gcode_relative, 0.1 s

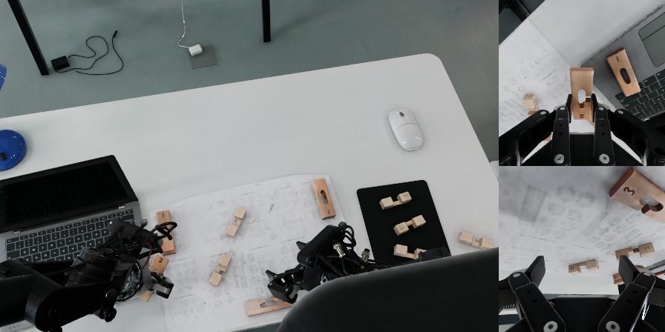R 311 -35 57, 51 42 -75, -55 83 8, 85. L 317 226 73, 21 -14 -97, 55 84 0, 28. Camera 85 72 964, 44 -7 -90, -16 -99 0

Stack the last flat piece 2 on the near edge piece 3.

T1 G91 G1 X-1.4 Y-27.5 Z0.7 A-0.3 B1.7 C-3.7 S85.5
T2 G91 G1 X-10.0 Y-24.6 Z0.6 A-0.1 B0.3 C-5.4 S14.9
